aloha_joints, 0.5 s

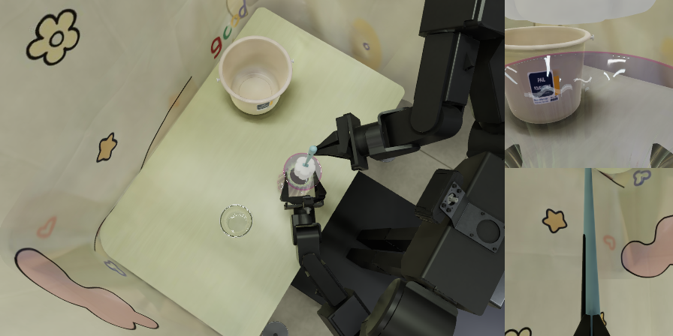R joints -127 19 92 -140 5 66 23, 306 14 463, 65 53 -55, -63 78 0, 1. L joints -13 -13 -17 113 13 -33 -10, 301 6 173, 59 -80 -3, -80 -59 1, 74. Camera 320 226 1167, 10 -16 -98, -84 -54 0
[-0.218, -0.221, -0.291, 1.969, 0.233, -0.569, -0.178, 0.74, -2.222, 0.325, 1.613, -2.445, 0.082, 1.151, 0.407, 0.01]

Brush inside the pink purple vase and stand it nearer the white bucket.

[-0.220, -0.219, -0.291, 1.975, 0.220, -0.567, -0.161, 0.34, -2.221, 0.324, 1.613, -2.445, 0.082, 1.151, 0.407, 0.00]
